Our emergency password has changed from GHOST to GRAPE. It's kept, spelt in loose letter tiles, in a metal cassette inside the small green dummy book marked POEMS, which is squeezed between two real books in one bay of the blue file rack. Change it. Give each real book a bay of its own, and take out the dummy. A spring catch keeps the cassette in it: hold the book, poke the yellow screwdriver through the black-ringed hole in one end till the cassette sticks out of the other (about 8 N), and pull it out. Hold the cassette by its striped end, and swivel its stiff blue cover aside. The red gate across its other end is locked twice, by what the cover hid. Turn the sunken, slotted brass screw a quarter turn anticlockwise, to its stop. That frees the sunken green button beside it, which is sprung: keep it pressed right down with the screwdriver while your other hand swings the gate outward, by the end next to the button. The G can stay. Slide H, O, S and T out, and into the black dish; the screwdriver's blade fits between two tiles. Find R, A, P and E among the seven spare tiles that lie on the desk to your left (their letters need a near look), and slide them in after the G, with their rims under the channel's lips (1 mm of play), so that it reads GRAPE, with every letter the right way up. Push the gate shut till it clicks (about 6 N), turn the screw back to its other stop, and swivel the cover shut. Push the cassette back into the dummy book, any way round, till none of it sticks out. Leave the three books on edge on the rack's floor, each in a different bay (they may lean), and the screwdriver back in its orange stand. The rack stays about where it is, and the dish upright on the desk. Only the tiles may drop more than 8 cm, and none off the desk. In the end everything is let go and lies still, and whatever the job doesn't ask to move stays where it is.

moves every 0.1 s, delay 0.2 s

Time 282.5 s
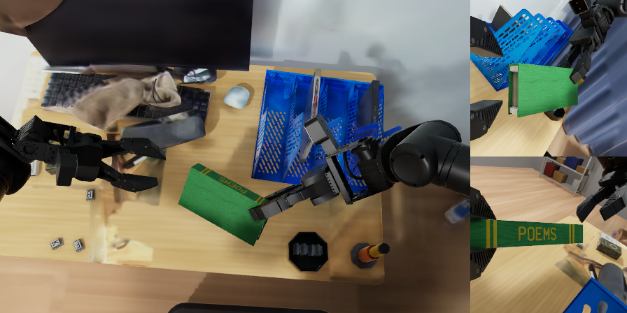C571 R512715296420555476536576554034e619634266 L463712318590544497466564432058e394661257

L495500500
L495499501
L495500501
L496500500
L496500500
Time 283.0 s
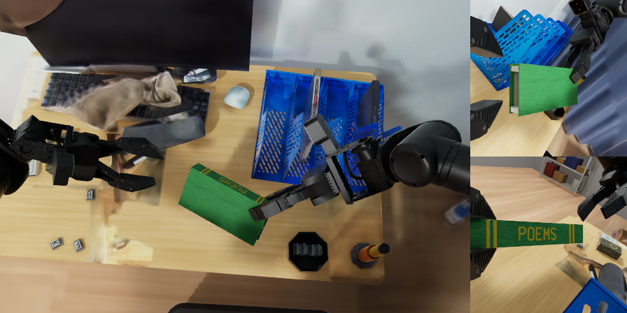C571 R512715296420555476536576554034e619634266 L461711318590544497466565432058e394661257

L496499500
L496499500
L497500500
L497501501
L498501501
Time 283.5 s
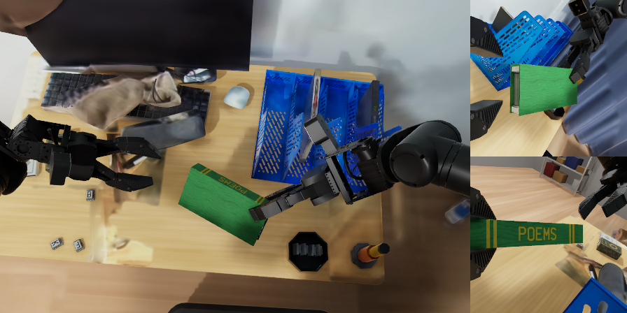C571 R512715296420555476536576554034e620634266 L460711318590544497466564432058e394661257

hold
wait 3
R513501494503505496490
R526502488505511492490
R531500485505514492490
R529499485506513492490
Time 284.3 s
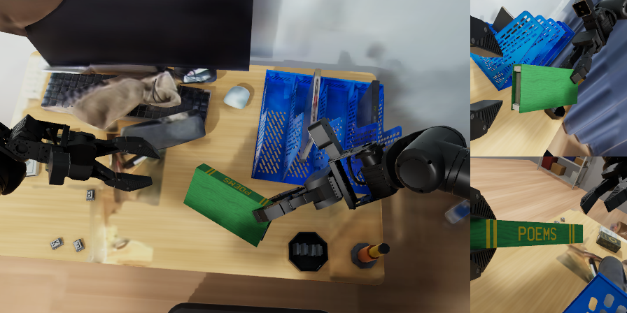C571 R516717295422560483543572554034e624634262 L460711318589545498466564432058e394661257

R529499484506513491490
R529498484506513492490
R528499485506513492490
R527501486506514491490
R523502488506514491490
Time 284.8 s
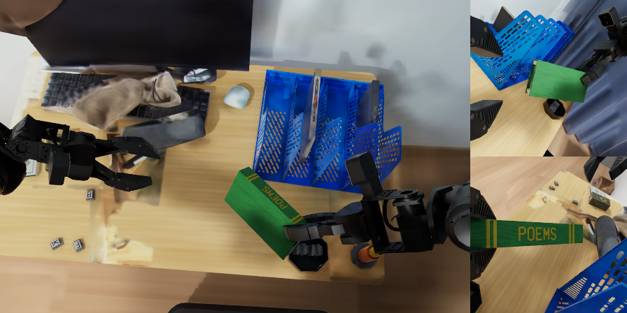C571 R534718286434575511570555545034e641636238 L460711318589545498466564431058e394661257

R520504489506513492490
R517507491506513492490
R516509491505514491490
R515510490505513491490
R514510489505512491490
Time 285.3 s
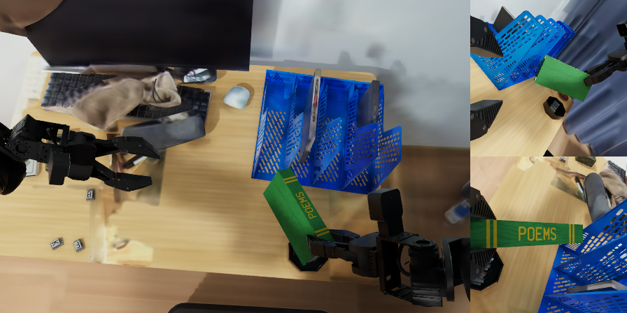C571 R545721282455583534589536529034e646644223 L460711318589545498466564431058e394661257

R515511489505513491490
R514511488505513491490
R514512487504512491490
R513513486503512491490
R512515491503511491490
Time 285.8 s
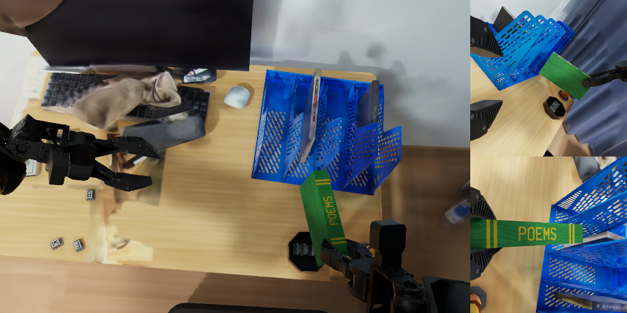C571 R555725279481583552598517508034e645648228 L460711318589545498466564431058e394661257

R509516494503510492490
R505517511502507494490
R499517524501503497490
R499509529503502498490
R499508530503502498490
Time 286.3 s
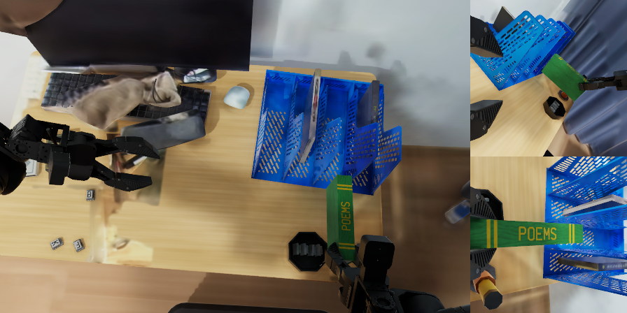C571 R560733282502582557600504491034e637653246 L460711318589545498466564431058e394661257

R498510533502502498490
R499509534503502498490
R499504523503501499490
R499504518502501500490
R498505517501501499490
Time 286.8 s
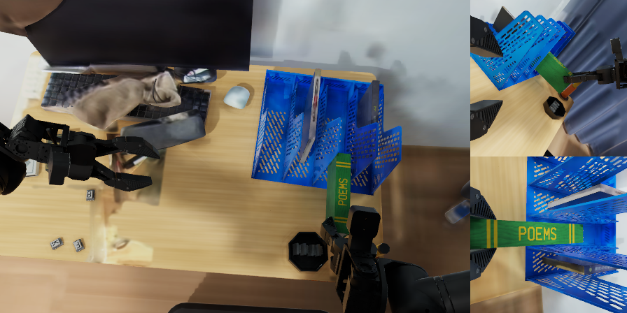C571 R561738296507580559599501488034e632653254 L460711318589545498466564431058e394661257

R499504518
R498502515502501500490
R499501513e492496509
R498501510e492495509
R499501509
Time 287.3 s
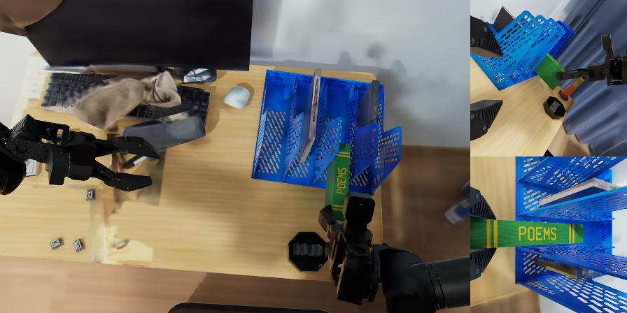C571 R561740303508580559599501485034e629653257 L460711318589545498466564431058e394661257

R500501508501500499490
R500501508
R499500509
R498499508
R498498505e495498506
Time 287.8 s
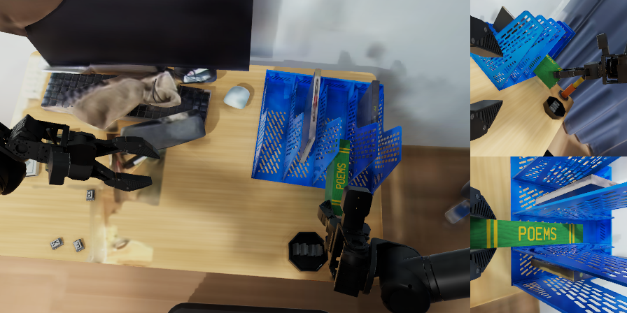C571 R561742305509580559599500485034e627652259 L460711318589545498466564431058e394661257

R498498503e495498505
R499498502
R499499501
R499499501
R498499501
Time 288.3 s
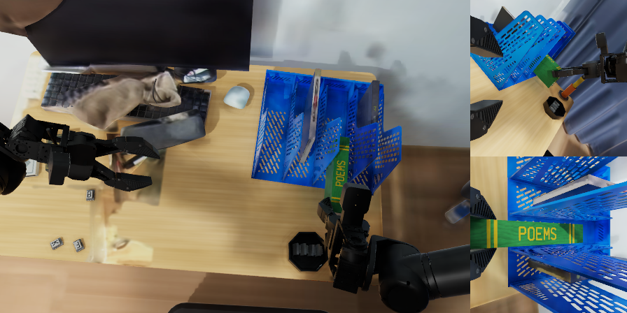C571 R561742307509580559599500485034e626651261 L460711318589545498466564431058e394661257

R498498501
R499498501
R499499502
R499499502
R499499502
R499499501
R499499501
R499499502
R499499502
R499499501
R499499501
R499499502
R499499502
R499499501
R499499501
R499499502
R499499502
R499499501
R499499501
R501504515501500499490
R502509525
R502508528
R500504518
R500504514
R500506513
R501506513
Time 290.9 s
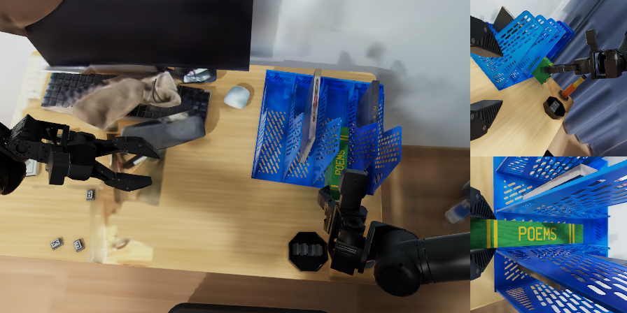C571 R562746315510580559599499485034e624651262 L460711318589545498466564431058e394661257

R500504511
R499503509
R499502508
R499501506
R499502504
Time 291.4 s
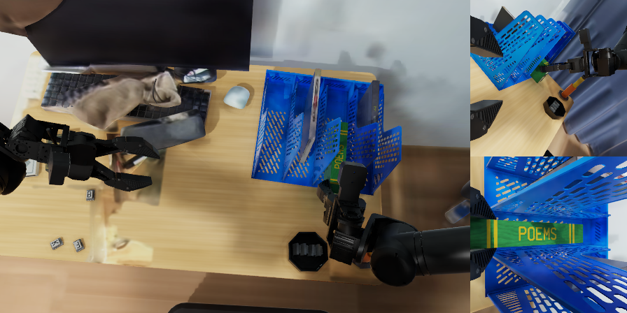C571 R563749320510580559599499485034e623651264 L460711318589545498466564431058e394661257

R498504502
R498505502
R498503502
R499502500
hold
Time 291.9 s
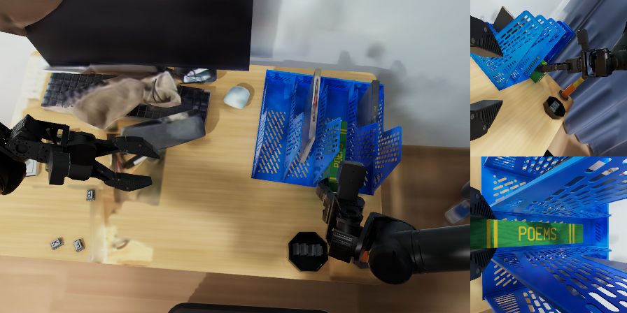C571 R563750321510579560599499485034e622652264 L460711318589545498466564431058e394661257

hold
hold
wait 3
R499501500500500500514
R500501500500500500509
R500501499500500500506
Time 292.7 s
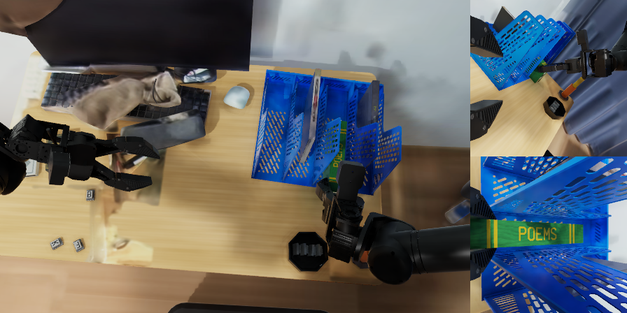C571 R563750321510579560599499485034e622653264 L460711318589545498466564431058e394661257

hold
hold
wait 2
R500500490
R498500482
R499501484
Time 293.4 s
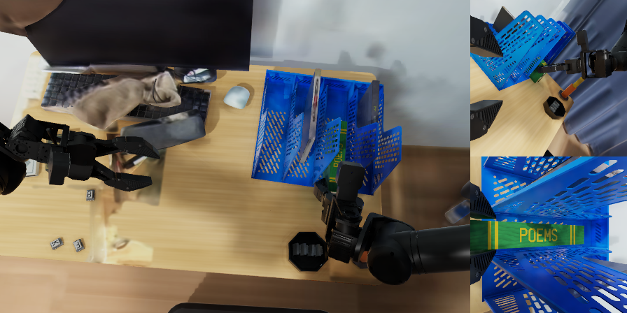C571 R562750320510579561599499485041e622653264 L460711318589545498466564431058e394661257

R499501488501500500500
R500501489503501500500
R499504486502500500500
R499503488502500500500
R499502491
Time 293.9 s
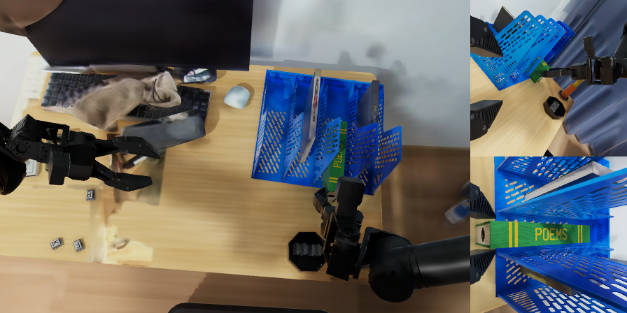C571 R562750314510577563599500484041e622656263 L460711318589545498466564431058e394661257

R499502492501500500500
R499501493
R499502493501499500500
R499501494
R500502496500500499470
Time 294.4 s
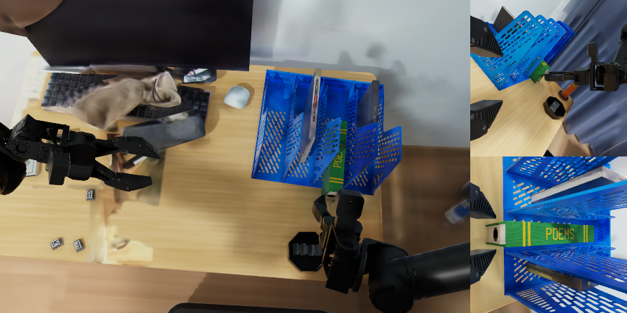C571 R561751310510575565599500485041e622658263 L460711318589545498466564431058e394661257

R500501499500500500470e496499504
R500500500501500500478
R501499500500500500492
hold
hold
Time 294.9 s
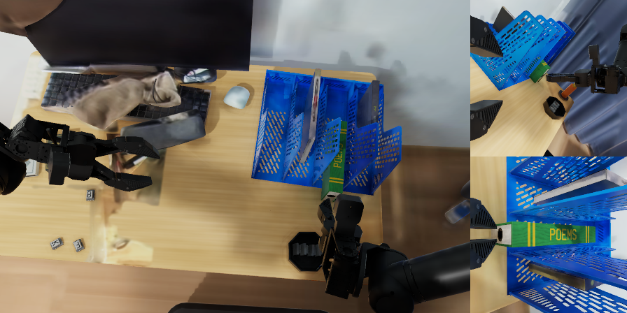C571 R561751309510574566599500485013e621659264 L460711318589545498466564431058e394661257

hold
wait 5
R501500506
R501500512
R502499516
R502499515
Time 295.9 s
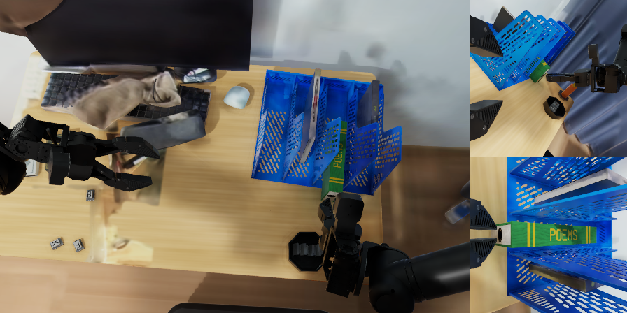C571 R561752310509575565599500485012e621658264 L460711318589545498466564431058e394661257

R502499515
R503498517
R502498516
R502498513
R502498511
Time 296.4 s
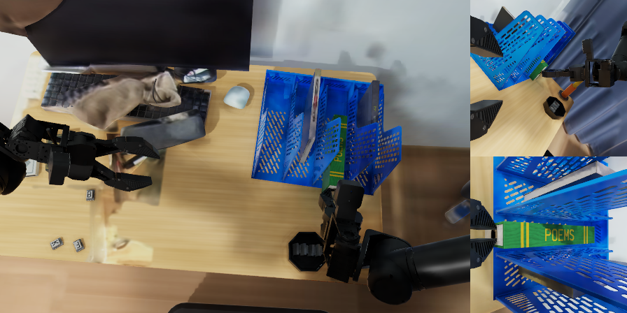C571 R562752317509575565599500485012e621656264 L460711318589545498466564431058e394661257

R501498508
R501498508
R501499508
R501498509
R501498509
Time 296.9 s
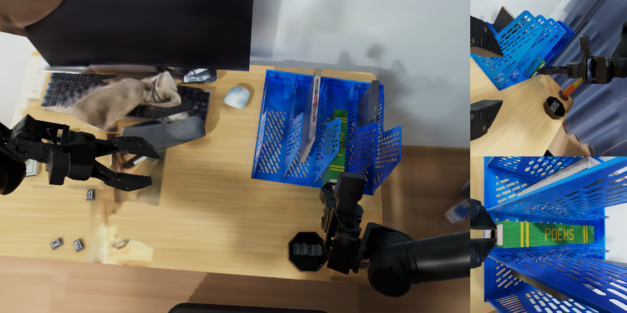C571 R563752320509575565599500485012e621655265 L460711318589545498466564431058e394661257

R500498507
R500498505
R499499503
R499499503
R500499502
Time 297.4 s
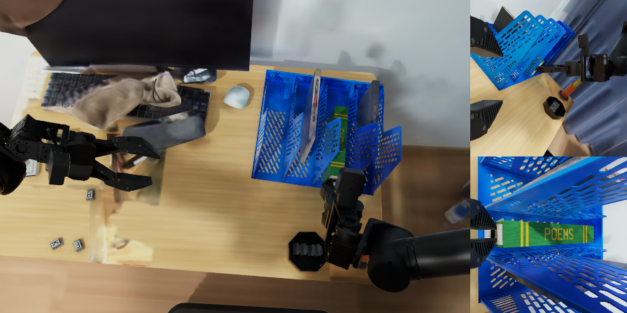C571 R563751322510575565599500485012e621654264 L460711318589545498466564431058e394661257

R500499502
R499499502
R499499502
R500499502
R500499502
R499499502
R499499502
R500499502
R500499502
R500499502
R499499502
R499499502
hold
R498486490
R497473478
R496472475500500500538
R497477478500500500538
R497478479500500500528
R498478478500500500511
R498487487
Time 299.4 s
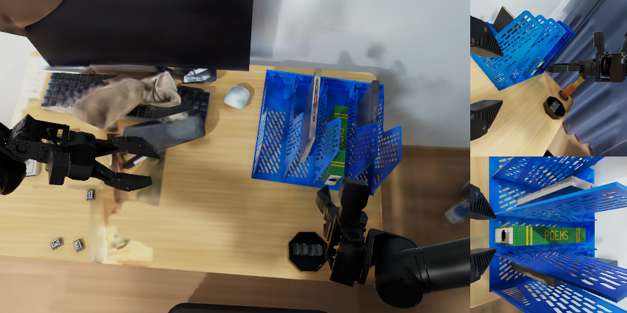C571 R561739312510574566599500485047e624650263 L460711318589545498466564431059e394661257

R500497496
hold
hold
hold
hold
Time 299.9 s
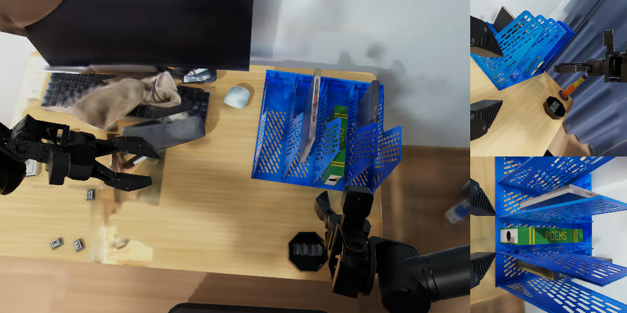C571 R560735309510574566599500485049e625649262 L460711318589545498466564431059e394661257

hold
hold
hold
hold
hold
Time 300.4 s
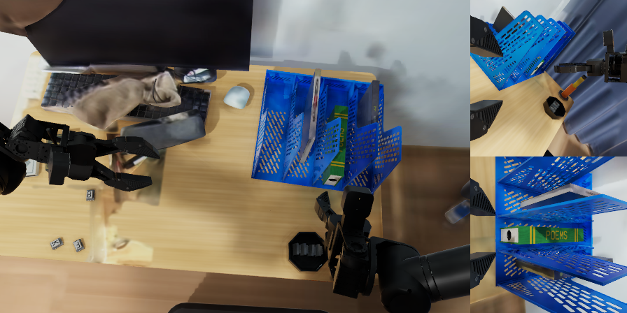C571 R561735309510574566599500485049e625649262 L460711318589545498466564431059e394661257

hold
hold
hold
hold
hold
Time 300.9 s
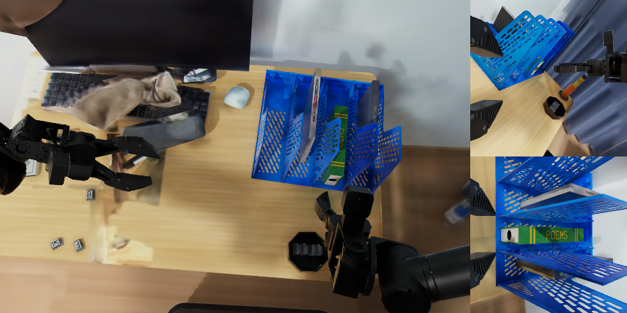C571 R561735309510574566599500485049e625649262 L460711318589545498466564431059e394661257

done
